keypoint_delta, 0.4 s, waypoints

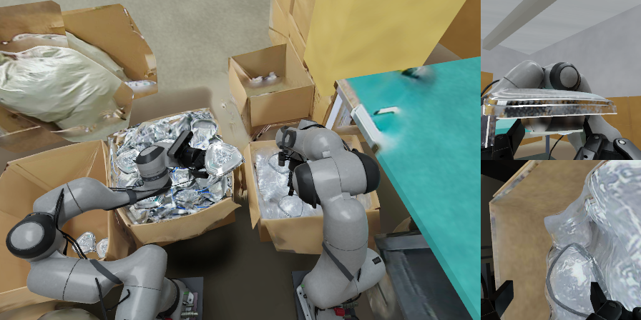R 207 1124 543, -21 79 -57, 11 60 79, 88. L -76 734 461, 84 -35 -41, -43 1 -90, 68. Camera 1551, -2 84 54, 100 3 0

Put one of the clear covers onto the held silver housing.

R486507488560527505519509528 L509502478500499517475501439
